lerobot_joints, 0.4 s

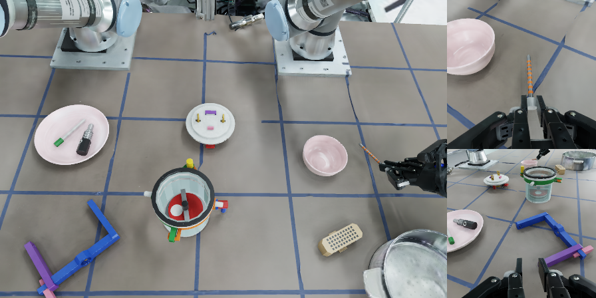R joints 58 -33 38 -47 -59 -156, 684 -477 151, -29 78 -56, 94 33 -2, 24. L joints -60 -129 -83 -103 89 -182, 487 496 53, -59 -38 -72, -54 84 0, 16. Camera 876 14 801, -50 5 -86, 1 100 5
{"right_j1.pos": 58.4, "right_j2.pos": -33.4, "right_j3.pos": 38.5, "right_j4.pos": -46.8, "right_j5.pos": -59.4, "right_j6.pos": -155.8, "right_grip.pos": 28, "left_j1.pos": -59.9, "left_j2.pos": -128.7, "left_j3.pos": -82.5, "left_j4.pos": -102.6, "left_j5.pos": 88.9, "left_j6.pos": -181.9, "left_grip.pos": 18}

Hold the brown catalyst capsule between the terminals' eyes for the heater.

{"right_j1.pos": 57.7, "right_j2.pos": -33.1, "right_j3.pos": 38.0, "right_j4.pos": -46.0, "right_j5.pos": -58.9, "right_j6.pos": -155.9, "right_grip.pos": 27, "left_j1.pos": -59.9, "left_j2.pos": -128.7, "left_j3.pos": -82.5, "left_j4.pos": -102.6, "left_j5.pos": 88.9, "left_j6.pos": -181.9, "left_grip.pos": 0}
